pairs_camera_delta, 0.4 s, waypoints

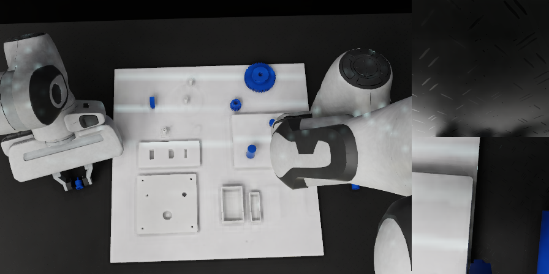R 214 5 996, 1 34 94, 99 -11 3, 11. L -240 83 1021, 19 87 45, 96 -26 9, 22. Camera 1006, 0 -33 -95

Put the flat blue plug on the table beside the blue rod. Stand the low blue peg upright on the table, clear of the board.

R: position x=+45 y=+81 z=-33 rotation rx=+1.2 ry=-0.5 rz=-0.3 grip=-7 | L: position x=+1 y=-1 z=-2 rotation rx=+0.0 ry=+0.1 rz=+0.2 grip=-1
